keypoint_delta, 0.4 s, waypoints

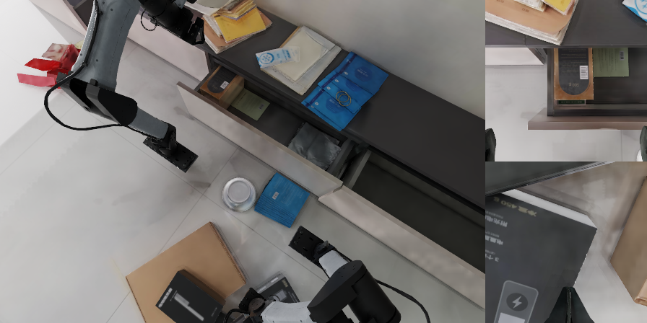R 42 855 -216, -6 99 -13, -77 4 63, 0. L -158 498 561, 27 88 39, 83 0 -56, 98. Camera 959, 0 95 31, 100 0 0

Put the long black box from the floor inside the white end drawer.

R483507476453498520455490521 L500500500
